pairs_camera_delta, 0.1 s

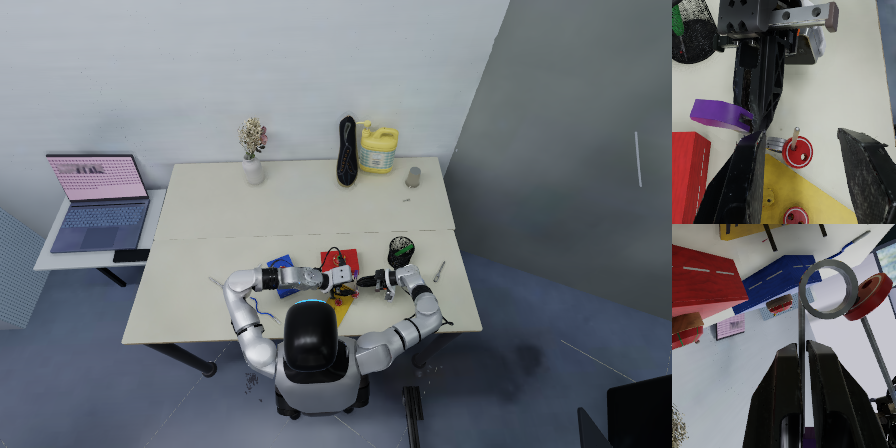R 80 197 1197, -92 18 35, -18 60 -78, 2. L 49 198 1126, 78 24 58, 10 87 -49, 36. Camera 1213, -1 -54 -84

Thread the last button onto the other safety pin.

R: position x=+0 y=+0 z=+0 rotation rx=-0.1 ry=-0.1 rz=-0.1 grip=-2 | L: position x=-29 y=-5 z=-17 rotation rx=-0.3 ry=+1.0 rz=+2.3 grip=+1
